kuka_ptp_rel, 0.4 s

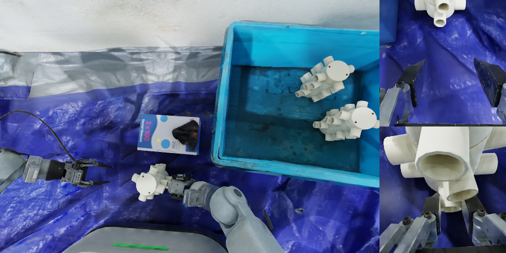R joints -74 57 -10 80 -10 5 -34, 195 -36 18, 12 71 -70, 99 -17 0, 23. L joints 69 -43 -1 -79 2 -24 62, 217 178 94, -13 -73 -67, -98 17 0, 53. Camera 305 -199 791, 13 11 -99, 2 -99 -11

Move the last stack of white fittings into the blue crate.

R: PTP_REL {A1 -2.49, A2 -3.21, A3 1.67, A4 7.13, A5 2.05, A6 -3.57, A7 -0.40}
R: GRIP(0.0)
L: GRIP(53.2)
